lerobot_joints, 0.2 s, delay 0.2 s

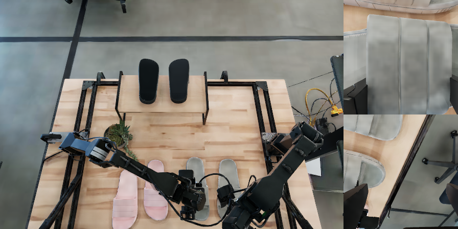R joints 46 106 97 -66 -3 -155, -296 -181 186, -22 15 -96, -92 -37 15, 79. L joints -24 142 120 -45 -10 -21, -214 -74 61, -2 -45 -89, -100 1 1, 62. Camera -303 15 1047, 43 0 -90, 0 -100 0
{"right_j1.pos": 46.3, "right_j2.pos": 105.5, "right_j3.pos": 97.0, "right_j4.pos": -66.5, "right_j5.pos": -3.0, "right_j6.pos": -154.7, "right_grip.pos": 99, "left_j1.pos": -23.9, "left_j2.pos": 141.7, "left_j3.pos": 120.3, "left_j4.pos": -45.1, "left_j5.pos": -9.9, "left_j6.pos": -21.3, "left_grip.pos": 78}

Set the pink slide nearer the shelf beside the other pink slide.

{"right_j1.pos": 46.3, "right_j2.pos": 105.5, "right_j3.pos": 97.0, "right_j4.pos": -66.5, "right_j5.pos": -3.0, "right_j6.pos": -154.7, "right_grip.pos": 100, "left_j1.pos": -23.9, "left_j2.pos": 142.2, "left_j3.pos": 119.3, "left_j4.pos": -43.7, "left_j5.pos": -9.9, "left_j6.pos": -21.3, "left_grip.pos": 100}
